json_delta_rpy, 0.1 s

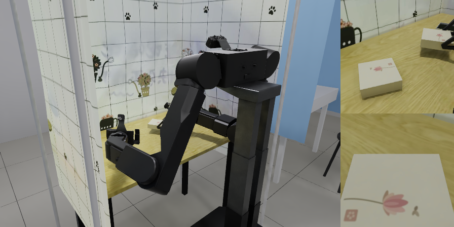R 487 -7 49, 71 53 -46, 59 -80 -1, 88. L 360 298 126, 74 -65 -17, -66 -75 0, 99. Camera -562 792 598, 72 -60 -34, -64 -77 0

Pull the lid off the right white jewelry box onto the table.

{"right": {"position": {"x": -0.7, "y": 1.5, "z": -2.8}, "rotation": {"roll": -0.1, "pitch": 0.2, "yaw": 0.1}, "grip": 0.85}}
